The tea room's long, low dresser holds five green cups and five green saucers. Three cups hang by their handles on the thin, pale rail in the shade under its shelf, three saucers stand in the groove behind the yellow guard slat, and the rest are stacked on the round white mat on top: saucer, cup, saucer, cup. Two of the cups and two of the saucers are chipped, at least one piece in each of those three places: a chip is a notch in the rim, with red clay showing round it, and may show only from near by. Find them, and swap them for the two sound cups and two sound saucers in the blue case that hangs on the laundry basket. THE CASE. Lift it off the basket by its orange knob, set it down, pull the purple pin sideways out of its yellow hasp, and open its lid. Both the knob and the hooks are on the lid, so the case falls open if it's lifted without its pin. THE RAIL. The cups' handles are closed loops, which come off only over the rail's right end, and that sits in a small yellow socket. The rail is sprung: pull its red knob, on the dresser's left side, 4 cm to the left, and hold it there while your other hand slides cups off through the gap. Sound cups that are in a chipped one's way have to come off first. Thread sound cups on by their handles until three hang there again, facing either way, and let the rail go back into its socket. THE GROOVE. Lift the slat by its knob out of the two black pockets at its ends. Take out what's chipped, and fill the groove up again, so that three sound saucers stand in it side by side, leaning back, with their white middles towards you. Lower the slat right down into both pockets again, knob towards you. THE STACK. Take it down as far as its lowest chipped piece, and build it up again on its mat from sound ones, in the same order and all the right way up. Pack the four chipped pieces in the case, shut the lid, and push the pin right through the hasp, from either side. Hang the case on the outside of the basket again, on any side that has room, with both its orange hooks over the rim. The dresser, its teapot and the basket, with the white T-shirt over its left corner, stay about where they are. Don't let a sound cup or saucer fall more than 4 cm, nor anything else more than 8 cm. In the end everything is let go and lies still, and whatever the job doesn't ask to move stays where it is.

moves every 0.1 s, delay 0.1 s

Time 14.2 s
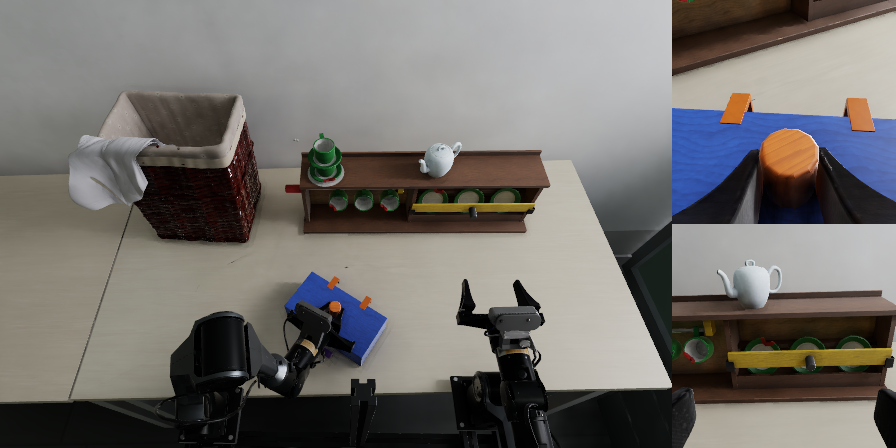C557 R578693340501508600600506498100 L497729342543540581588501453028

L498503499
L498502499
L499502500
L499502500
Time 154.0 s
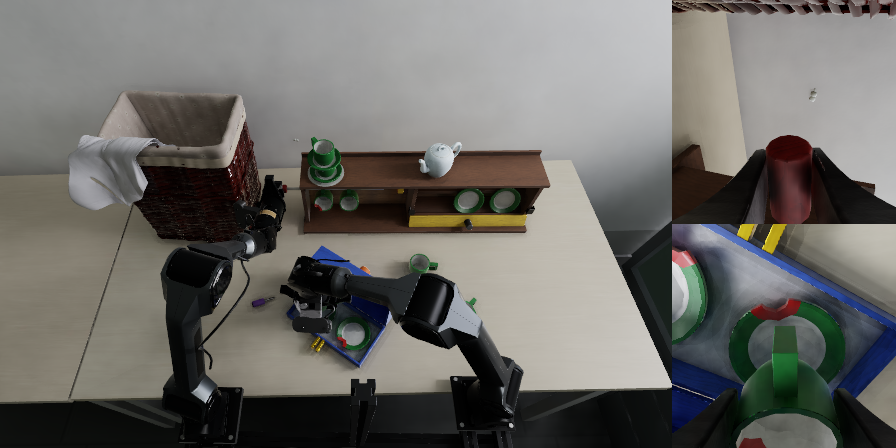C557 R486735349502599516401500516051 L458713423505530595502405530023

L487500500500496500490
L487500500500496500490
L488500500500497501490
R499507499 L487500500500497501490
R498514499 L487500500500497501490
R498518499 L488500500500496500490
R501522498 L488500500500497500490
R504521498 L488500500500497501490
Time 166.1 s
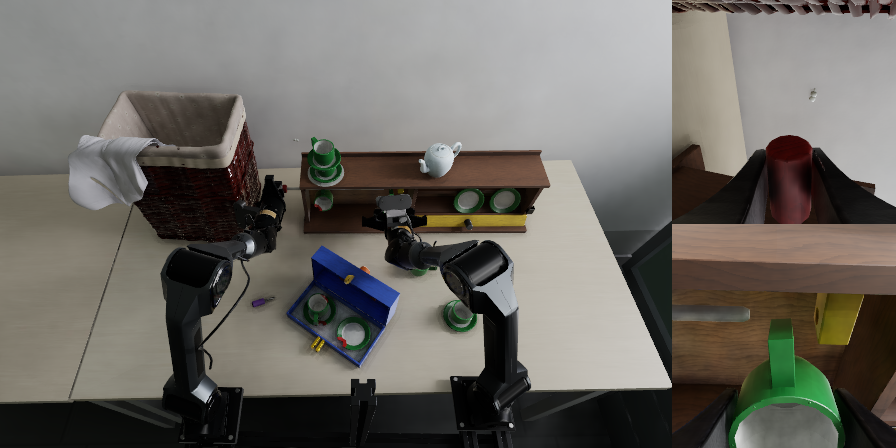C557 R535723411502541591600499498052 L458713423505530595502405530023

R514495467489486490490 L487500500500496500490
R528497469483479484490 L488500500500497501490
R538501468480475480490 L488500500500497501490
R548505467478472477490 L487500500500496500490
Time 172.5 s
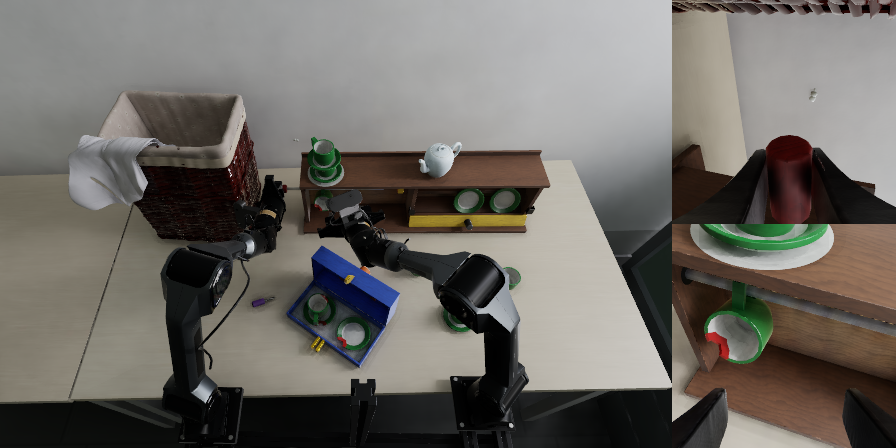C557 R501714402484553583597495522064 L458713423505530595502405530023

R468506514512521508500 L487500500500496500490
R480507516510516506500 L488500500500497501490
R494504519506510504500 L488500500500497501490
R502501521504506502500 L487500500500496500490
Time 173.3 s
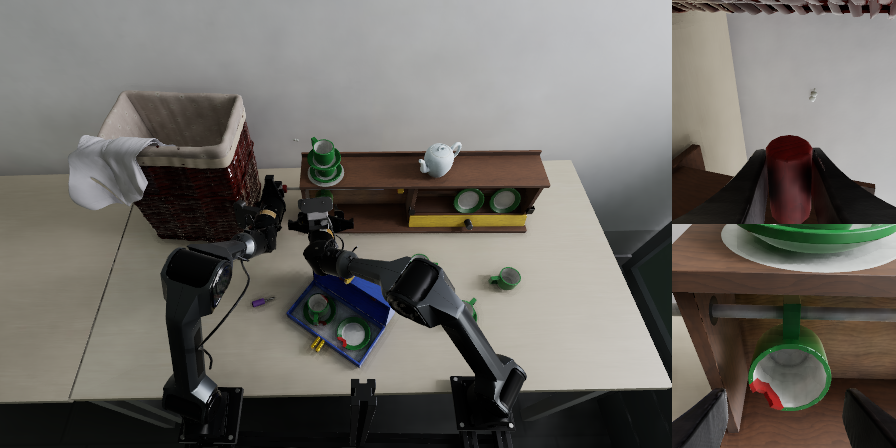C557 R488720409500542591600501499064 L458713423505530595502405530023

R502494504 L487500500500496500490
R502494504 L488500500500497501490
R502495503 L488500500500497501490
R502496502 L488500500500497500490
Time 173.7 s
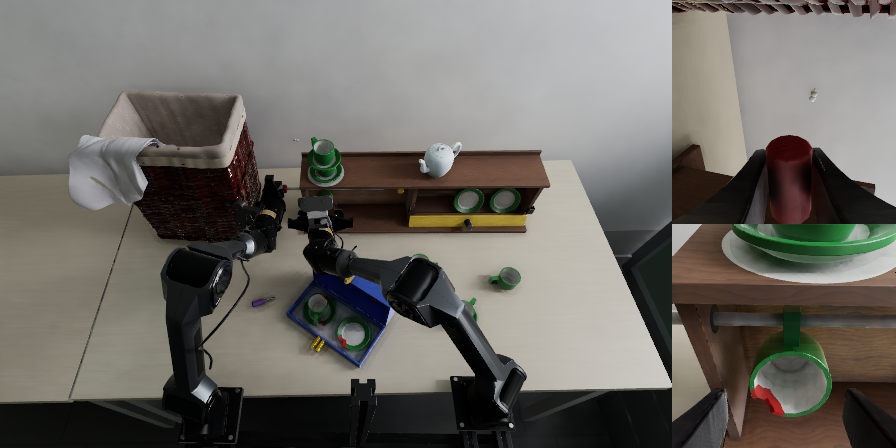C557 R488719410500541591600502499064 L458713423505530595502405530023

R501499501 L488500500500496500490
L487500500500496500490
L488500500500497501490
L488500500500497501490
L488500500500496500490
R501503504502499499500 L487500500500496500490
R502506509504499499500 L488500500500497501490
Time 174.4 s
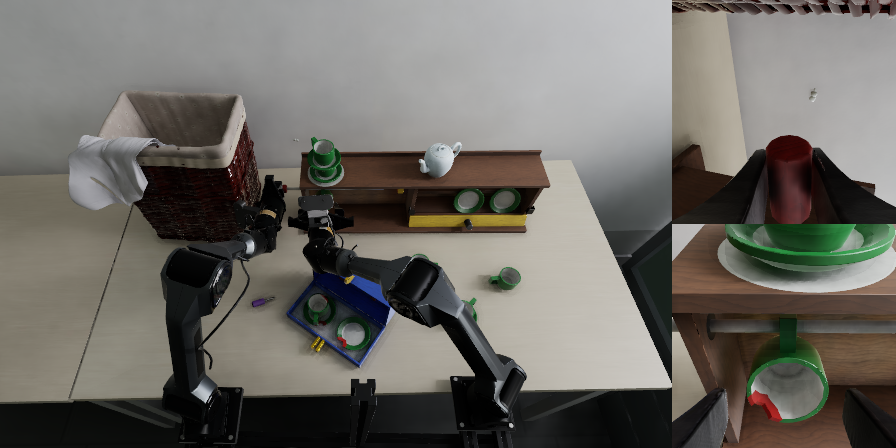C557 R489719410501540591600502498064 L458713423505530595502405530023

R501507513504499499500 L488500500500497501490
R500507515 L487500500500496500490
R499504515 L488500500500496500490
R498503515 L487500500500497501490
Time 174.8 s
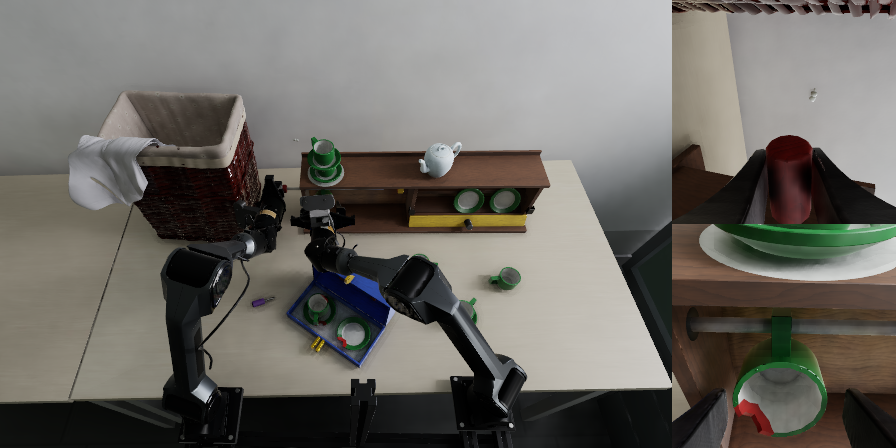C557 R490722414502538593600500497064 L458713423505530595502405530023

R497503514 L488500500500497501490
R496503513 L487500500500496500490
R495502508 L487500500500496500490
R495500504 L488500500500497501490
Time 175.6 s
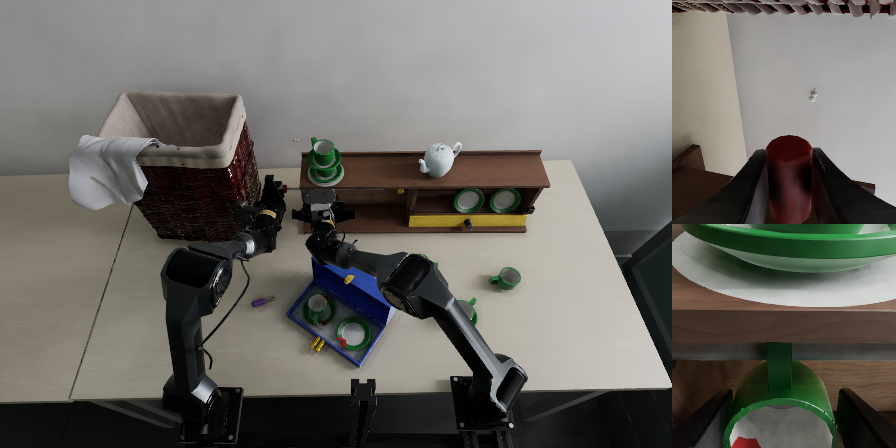C557 R490723420503537593600501497054 L458713423505530595502405530023

R496500499500498500485 L488500500500497501490
R497501499500498500492 L487500500500497501490
R497500499500498500492 L488500500500497501490
R498501499500499500492 L488500500500496500490
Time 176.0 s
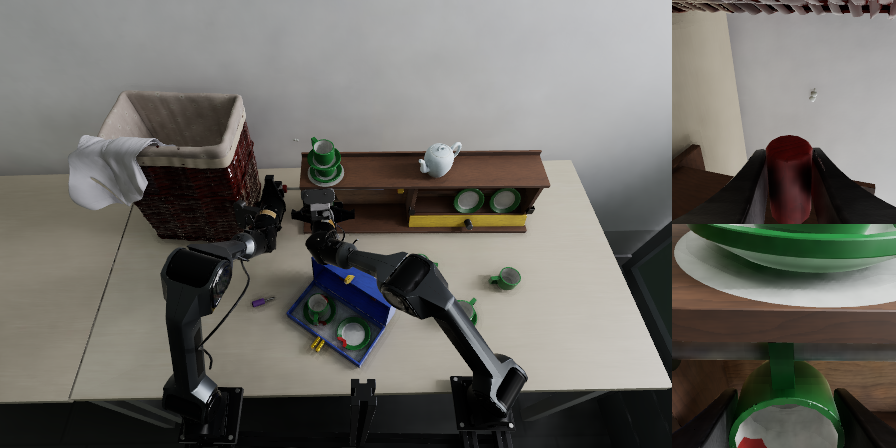C557 R490723420502537593600501498051 L458713423505530595502405530023

L487500500500496500490
L488500500500497501490
L488500500500497501490
L487500500500496500490
L488500500500496500490
L488500500500497501490
L488500500500497501490
L487500500500496500490
L488500500500496500490
L488500500500497501490
L487500500500497501490
L487500500500496500490
R503496498 L487500500500496500490
R505492497 L488500500500497501490
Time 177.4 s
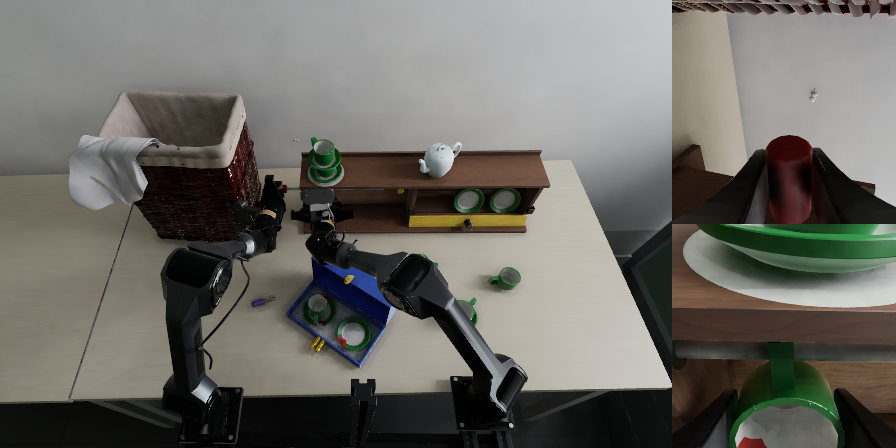C557 R489723420501537593600501499051 L458713423505530595502405530023

R517492497 L488500500500497501490
R526492498 L487500500500496500490
R534493499 L488500500500496500490
R539495502 L488500500500497501490
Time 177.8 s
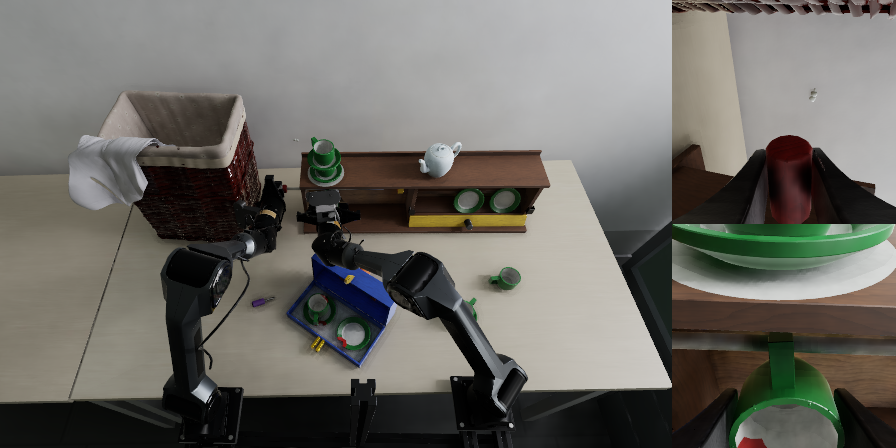C557 R495722418501538593600499499051 L458713423505530595502405530023

R540495502 L488500500500497501490
R540495502 L488500500500496500490
R539495502 L487500500500496500490
R539495502 L488500500500497501490
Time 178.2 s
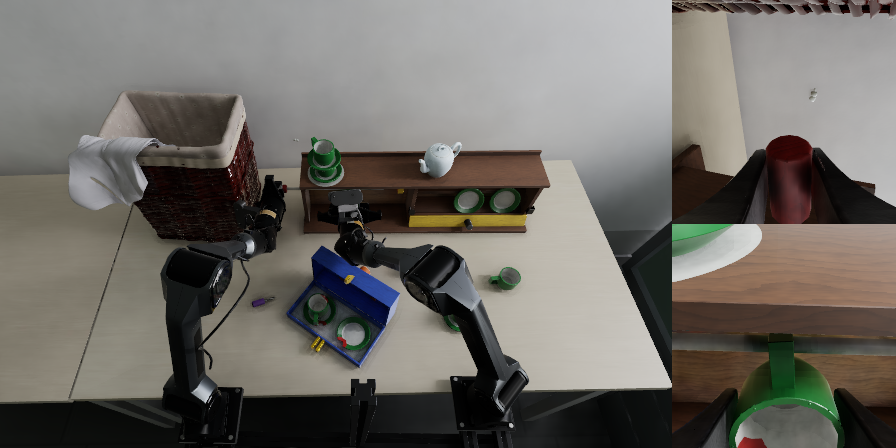C557 R508722418502538592600500498051 L458713423505530595502405530023

R539495502 L488500500500497501490
R539495501 L488500500500496500490
R538495501 L487500500500496500490
R538495502501500500490 L488500500500497501490
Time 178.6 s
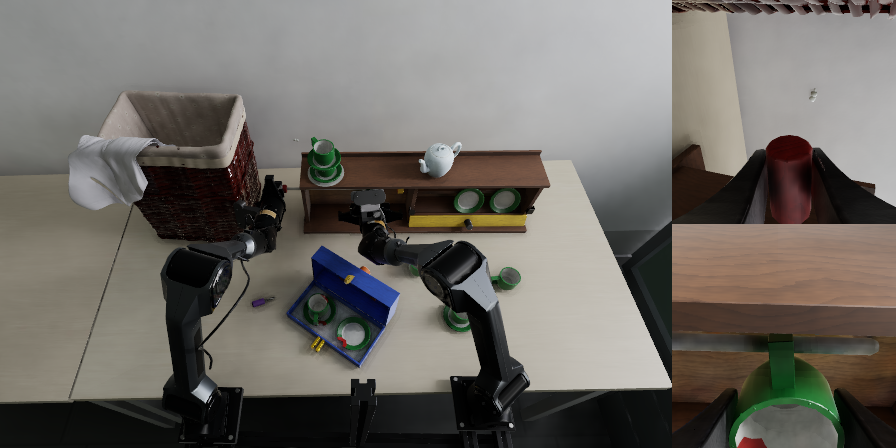C557 R522722417502538592600500498051 L458713423505530595502405530023

R532495502 L488500500500497501490
R526495502 L487500500500496500490
R519495499 L488500500500496500490
R514495496 L487500500500497501490
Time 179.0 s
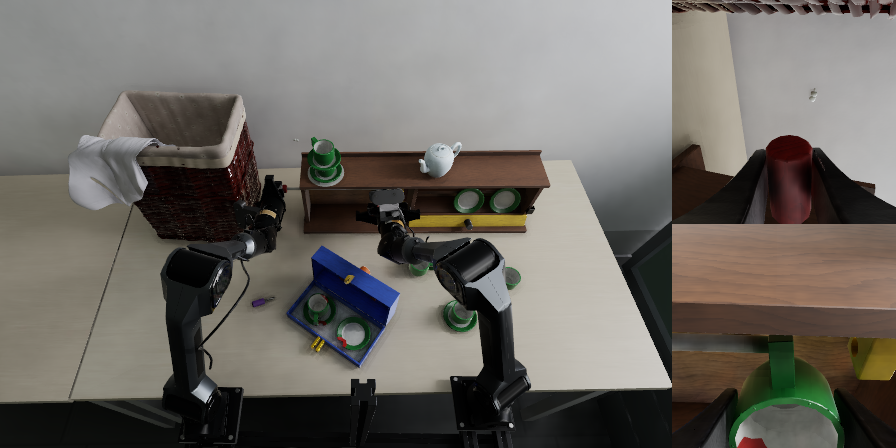C557 R532723417502538592600499498051 L458713423505530595502405530023

R506494487 L488500500500497501490
R500492478 L487500500500496500490
R496488469502496499490 L488500500500497500490
R493484463501492497490 L488500500501497501490
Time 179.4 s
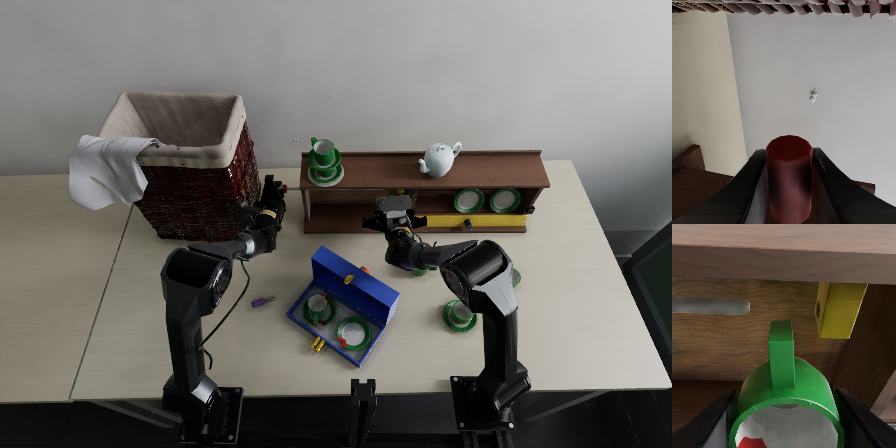C557 R535724411502541591600499499051 L458713423505530595502405530023

R491474458499481491490 L487500500500496500490
R488466456498473487490 L487500500500496500490
R483463450497465482490 L488500500501497501490
R482463446497462480490 L488500500501497501490
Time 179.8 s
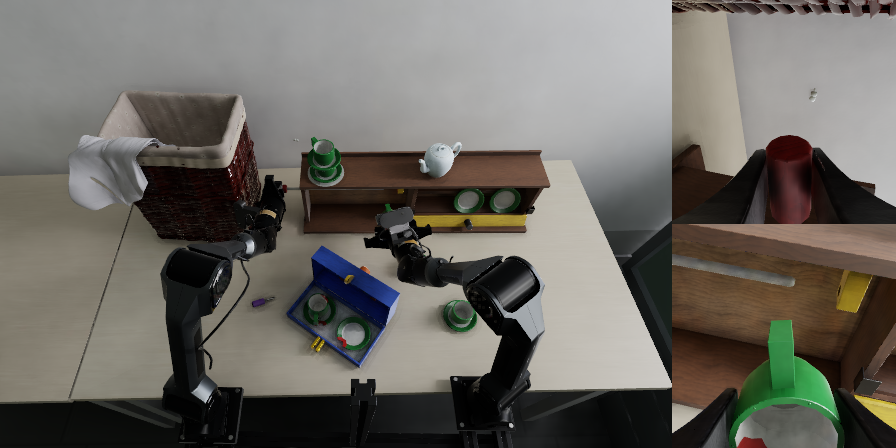C557 R532717395485545588597490521051 L458713423505530595502405530023

R481467442498461479490 L487500500500496500490
R480470438499461478490 L487500500500496500490
R480474436500461477490 L488500500500497501490
R480476434500460476490 L488500500501497501490
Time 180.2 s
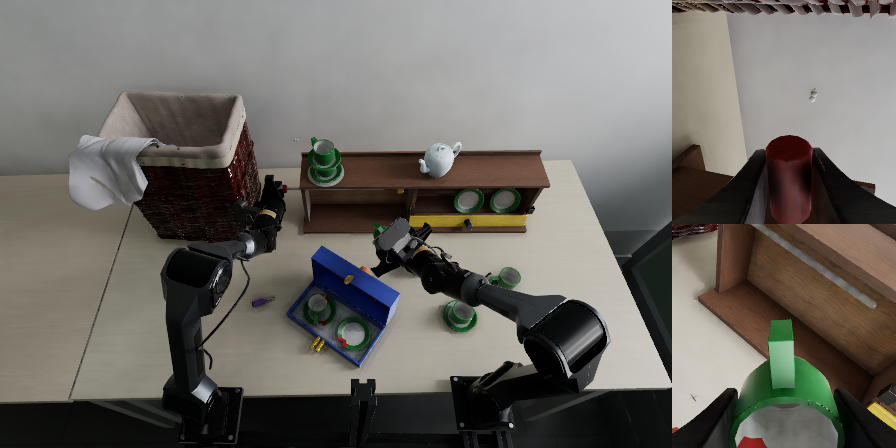C557 R527707375460554574575473560051 L458713423505530595502405530023

R480482434500460476490 L488500500501496500490
R481485435501461476490 L488500500500496500490
R479488441502461477490 L488500500500497501490
R478492445502462477490 L488500500501497501490
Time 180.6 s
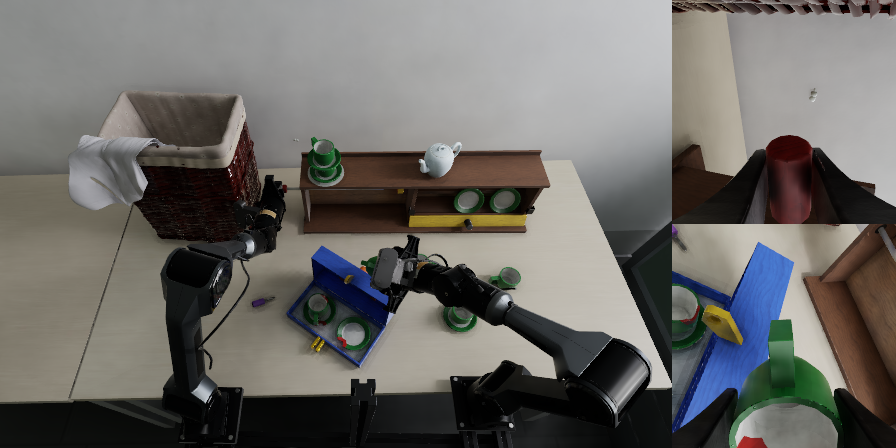C557 R521703352447568550530460586051 L458713423505530595502405530023

R478500452501463477490 L487500500500496500490
R478506457501464477490 L487500500500496500490
R478517466501465476490 L488500500501497501490
R479526473501466475490 L488500500500497501490
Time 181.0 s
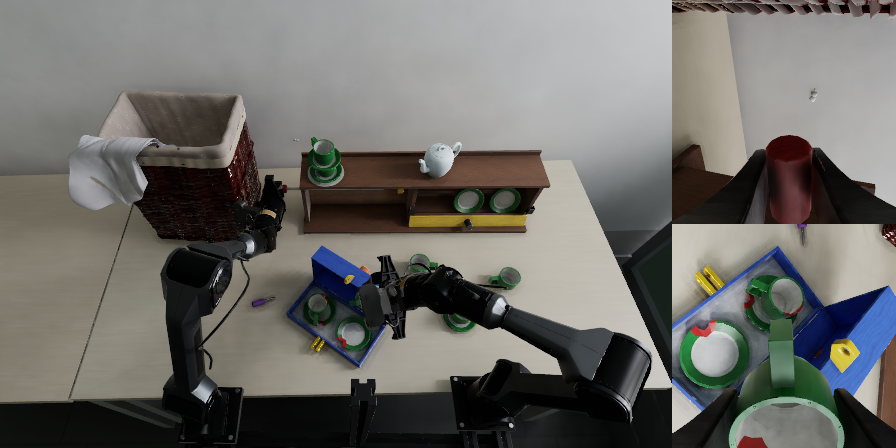C557 R515705335451582528481459589051 L458713423505530595502405530023

R481534482501466474490 L487500500500496500490
R483538489501467473490 L487500500500496500490
R486541497501467473490 L488500500500497501490
R489544503501468472490 L488500500500497501490
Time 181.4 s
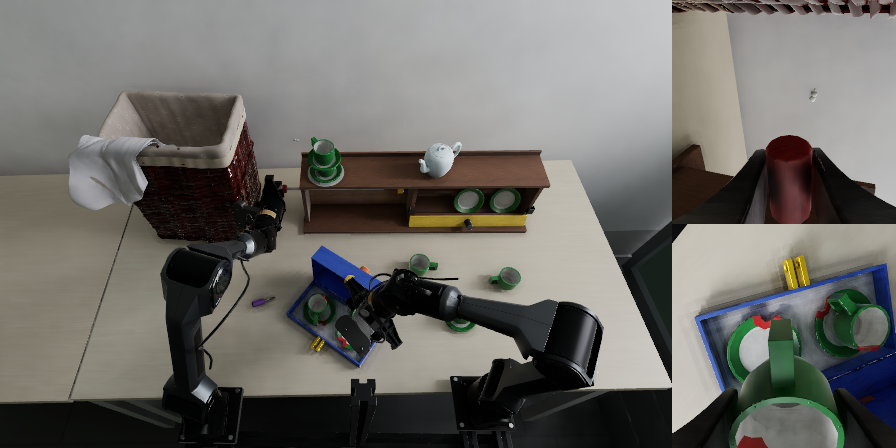C557 R510718329471595512438472573051 L458713423505531595502405530023

R492539508501471475490 L488500500500496500490
R494534510501475479490 L488500500500496500490
R495523509501481485490 L488500500500497501490
R497516508500486489490 L488500500500497501490
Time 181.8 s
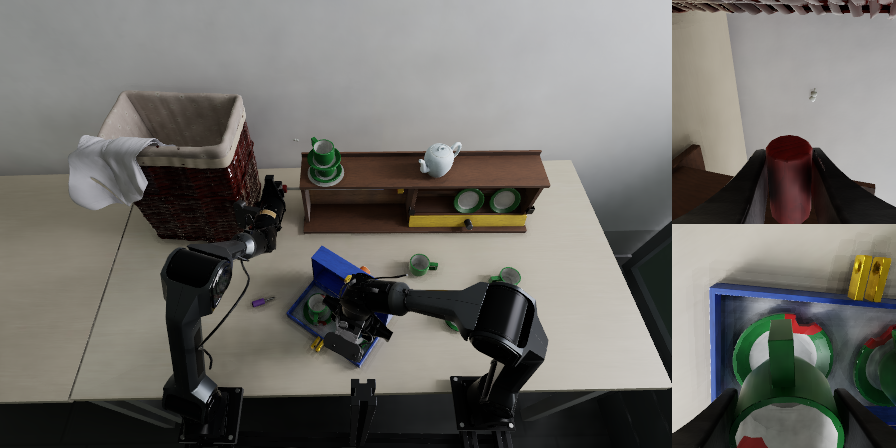C557 R508732331495600507413492550051 L458713423505531595502405530023

R497507506500492494490 L487500500500496500490
R496501504500496498490 L488500500500496500490
R496498502 L488500500501497501490
R496497502 L488500500501497501490
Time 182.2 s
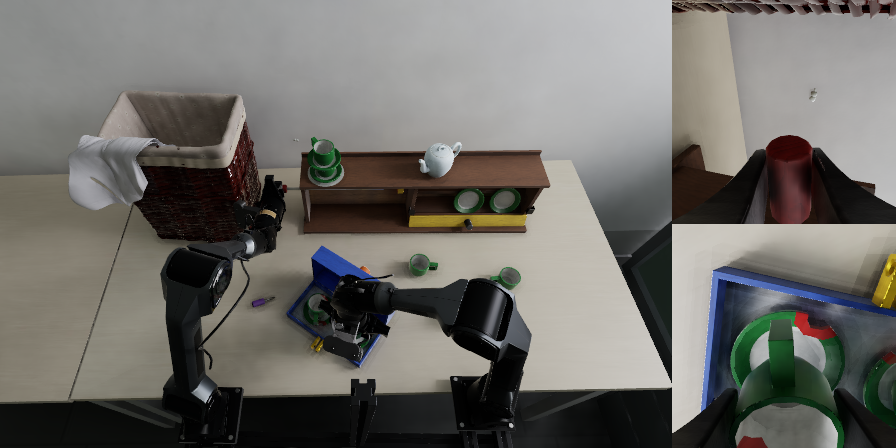C557 R508735332502600507409499542051 L458713423505531595502405530023

R496497501 L487500500500496500490
R496497501 L487500500500496500490
R497498501 L488500500500497501490
R498499501 L488500500501497501490
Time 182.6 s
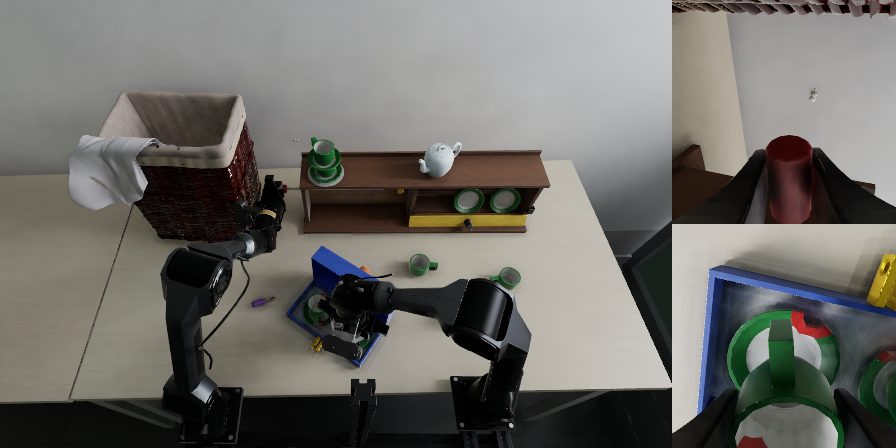C557 R507735332502600507409498541051 L458713423505531595502405530023

L487500500500496500490
L487500500500496500490
L487500500500497501490
L488500500501497501490
L488500500501496500490
R501508501 L487500500500496500490
R502517502500501500490 L488500500501497501490
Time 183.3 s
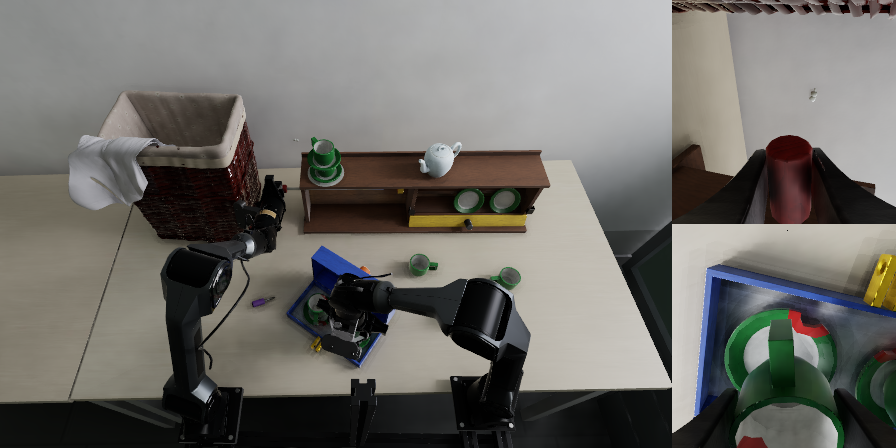C557 R507735333502600507409499541051 L458713423505531595502405530023

R501520502 L488500500501497501490
R501521502 L487500500500496500490
R501518502 L488500500500496500490
R502516501 L488500500500497501490
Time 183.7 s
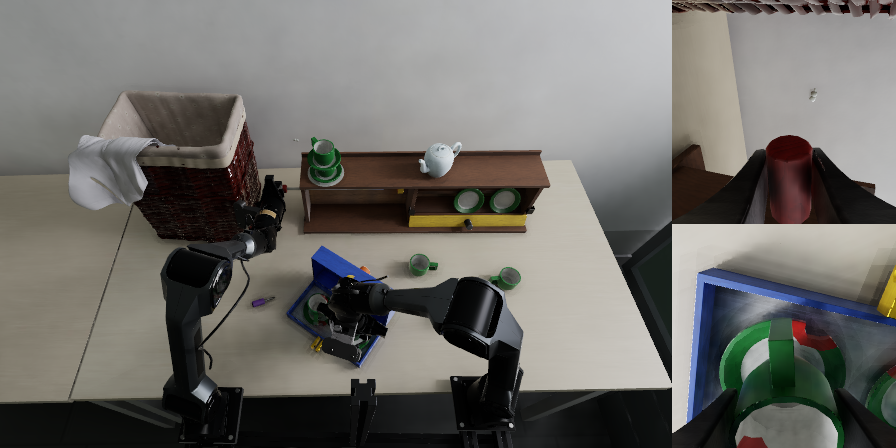C557 R507740333503600507409500541051 L458713423505531595502405530023

R502510501 L488500500501497501490
R502506501 L488500500501496500490
R502503501 L487500500500496500490
R502503501 L487500500500497501490
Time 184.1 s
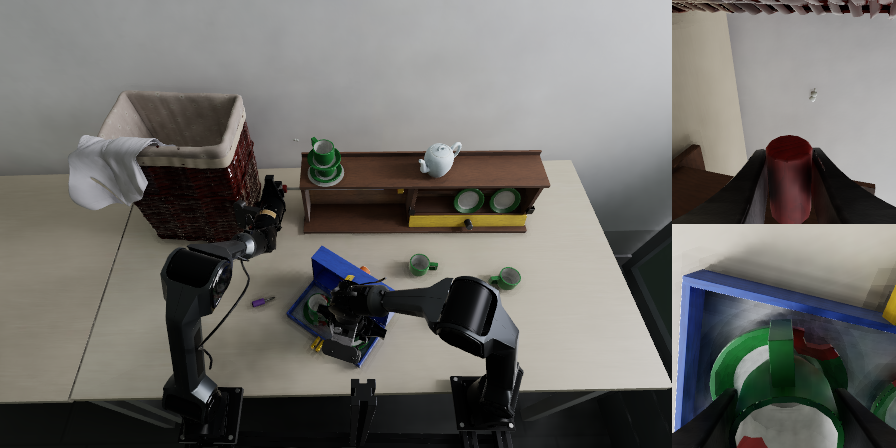C557 R507742333502600507408499540051 L458713423505531595502405530023

R503503501 L488500500501497501490
R502502501 L488500500501496500490
R502502501 L487500500500496500490
R502502500 L488500500500497501490
R502502500 L488500500501497501490
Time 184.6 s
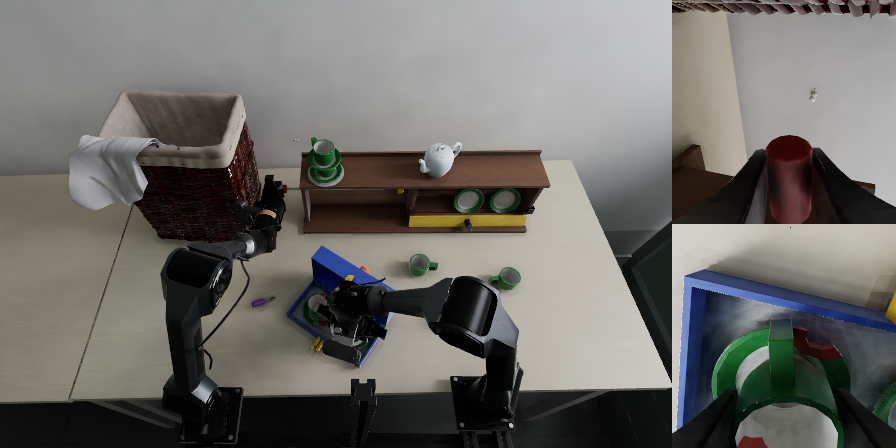C557 R507743333502600507409499541051 L458713423505531595502405530023

R502502500 L488500500501496500490
R502502500 L487500500500496500490
R502502501 L488500500500497501490
R502501500 L488500500500497501490
R502501500 L487500500501496500490
R502501500 L488500500500496500490
R502501500 L488500500500497500490
R502501500499500499521 L488500500501497501490
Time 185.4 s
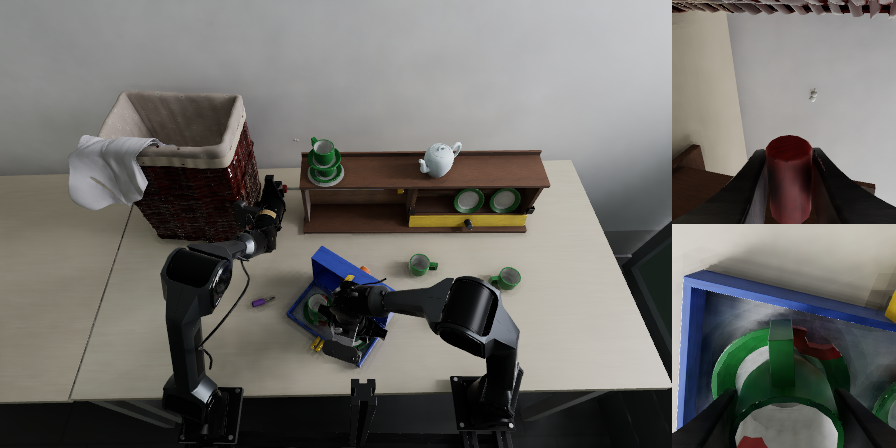C557 R507743333502600507409498541051 L458713423505531595502405530023

R502501500499500499521 L487500500501496500490
R500500500500500499513 L487500500500496500490
R496497500 L488500500501497500490
R495496500 L488500500501497501490
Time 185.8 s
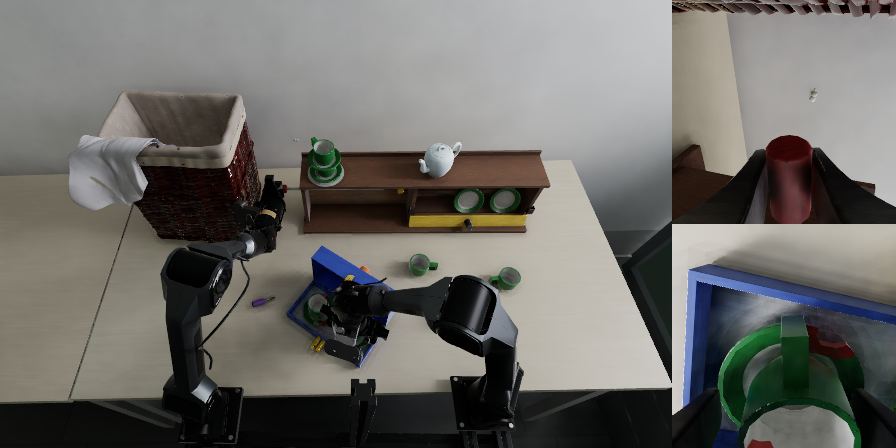C557 R509744333503600507409500542071 L458713423505531595502405530023

R495497500 L487500500500496500490
R495484498 L488500500500496500490
R494470497 L488500500500497501490
R497458494500504502500 L488500500501497501490
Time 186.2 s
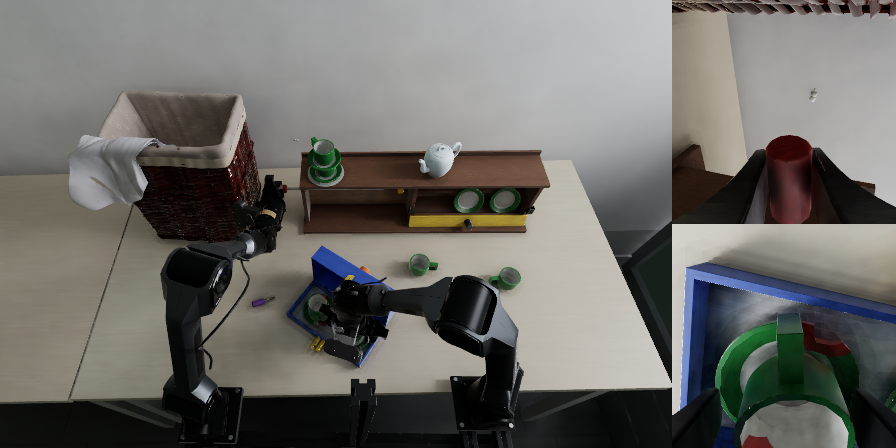C557 R508742333503600507409500541071 L458713423505531595502405530023

R499453492500509503500 L488500500501496500490
R502455489500523506500 L487500500500496500490
R503458487500535509500 L487500500500497501490
R506460488499544511500 L488500500501497501490
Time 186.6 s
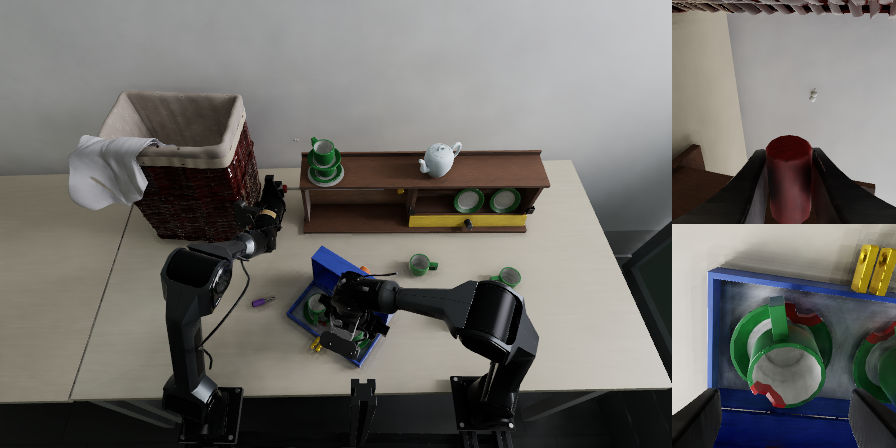C557 R508728332500600509415495553071 L458713423505531595502405530023

R508462491499547512500 L487500500500496500490
R513464496498550512500 L487500500500496500490
R516466499497552512500 L488500500501497501490
R520471507496554512500 L488500500501497501490
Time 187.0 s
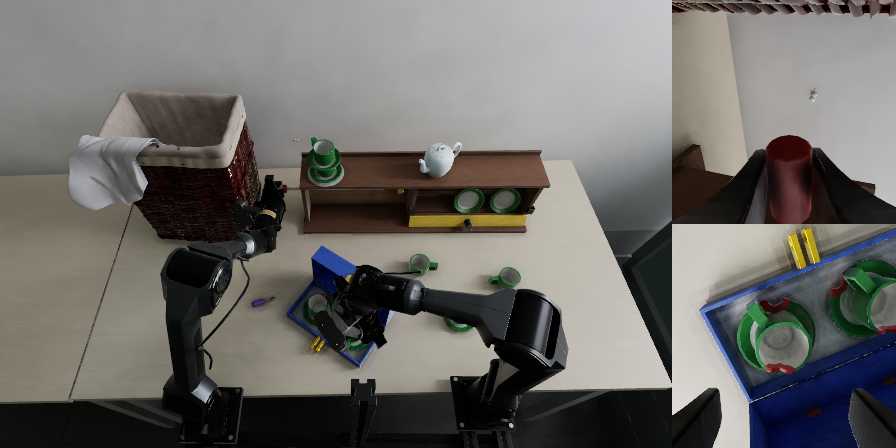C557 R509715330491599513454484587071 L458713423505531595502405530023

R522475512495555512500 L487500500500496500490
R524481517494555511500 L487500500500496500490
R525486520494555511500 L488500500501497501490
R526491523494555510500 L488500500500497501490
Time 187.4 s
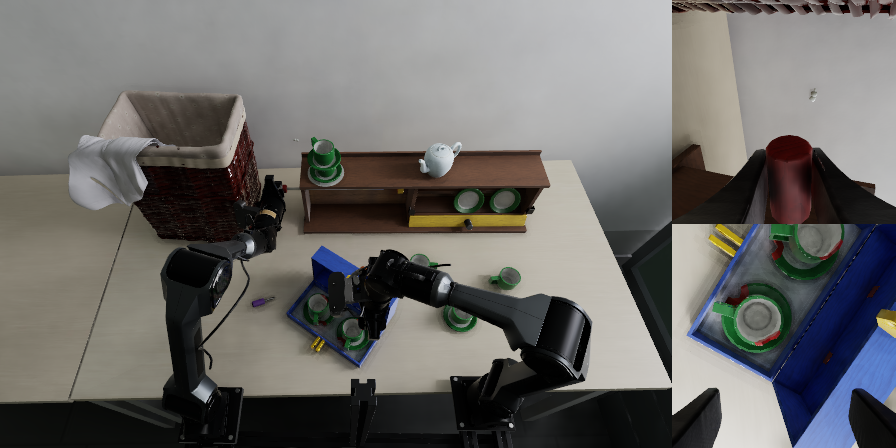C557 R516707335487598517514485598071 L458713423505531595502405530023

R527494525493555510500 L487500500500496500490
R528497526493555510500 L487500500501496500490
R529498527493555510500 L488500500501497501490
R529501527492555509500 L488500500500497500490
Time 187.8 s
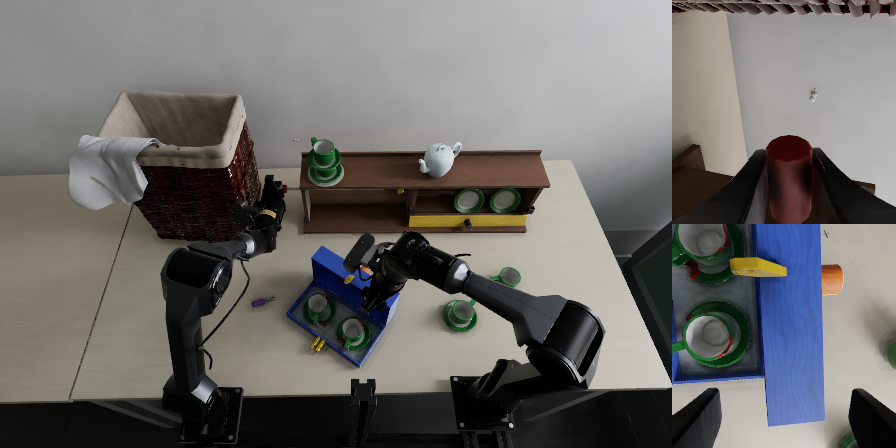C557 R524706344488597519570494571071 L458713423505531595502405530023

R528503527492555509500 L487500500500496500490
R527508528492555509500 L487500500501496500490
R526511529492555508500 L488500500501497501490
R525514529492555508500 L488500500500496500490
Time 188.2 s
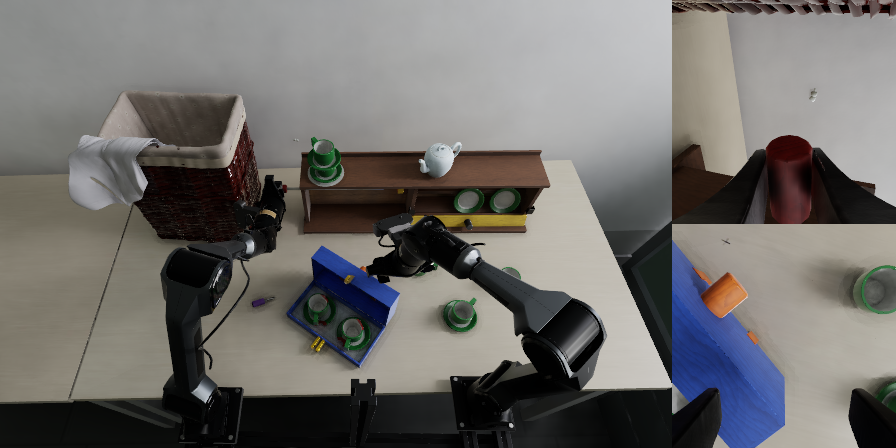C557 R534708353492598518598505517071 L458713423505531595502405530023

R524516530493555508500 L487500500500496500490
R523519530493555508500 L488500500501497501490
R523521530493555508500 L488500500501497501490
R522523529493554508500 L487500500500496500490
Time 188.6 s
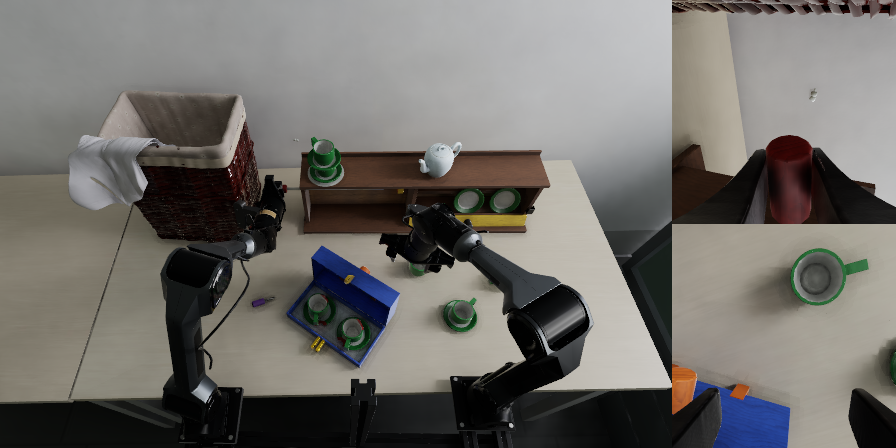C557 R542714362496599513589509456071 L458713423505531595502405530023

R522523528492554508500 L488500500500496500490
R520524526492554507500 L488500500501497501490
R519524524492554507500 L488500500501497501490
R515521519493548507500 L488500500500496500490
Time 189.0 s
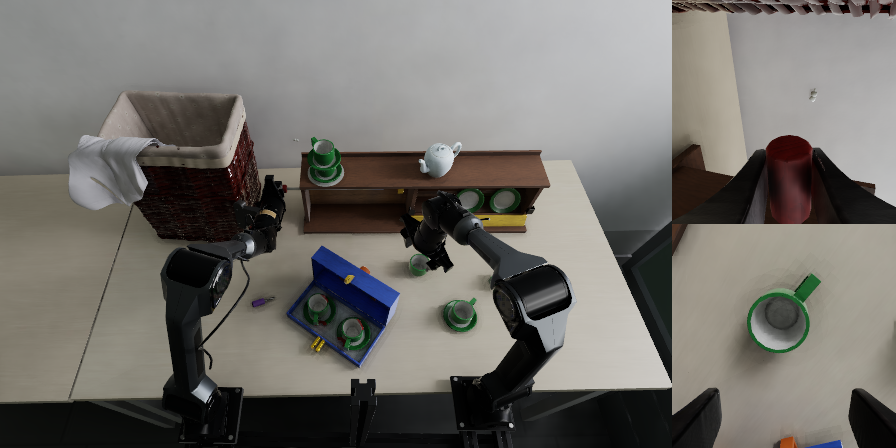C557 R549722371496600506547507412071 L458713423505531595502405530023

R512518516494542506500 L487500500500496500490
R507512512496530505500 L488500500501497501490
R504508509497522504500 L487500500501497501490
R501504506499513503500 L487500500500496500490
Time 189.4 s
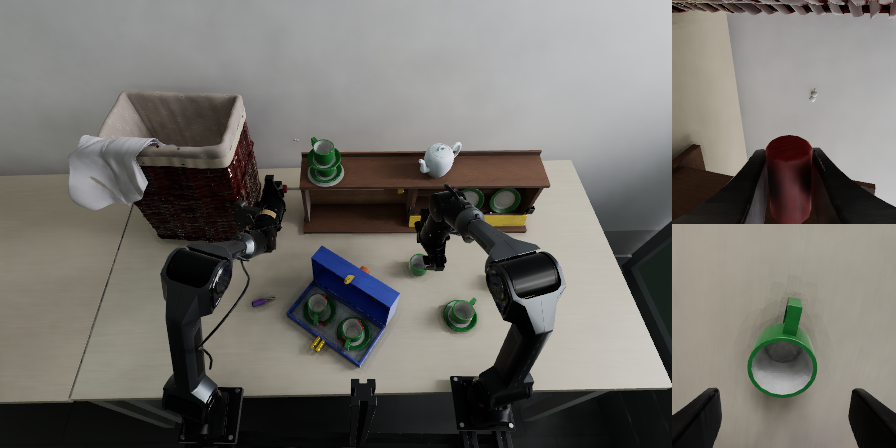C557 R553728376494600501506501400071 L458713423505531595502405530023

R500501504499507502500 L487500500501496500490
R499500503500503502500 L488500500501497501490
R499499502 L488500500500496501490
L487500500500496500490
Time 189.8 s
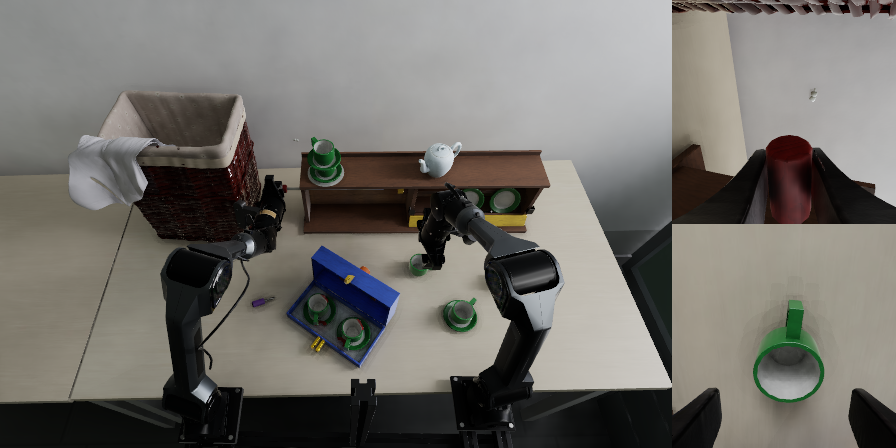C557 R553729377493600501499501400071 L458713423505531595502405530023

L488500500501497501490
L488500500501497501490
L488500500500496500490
L487500500500496500490
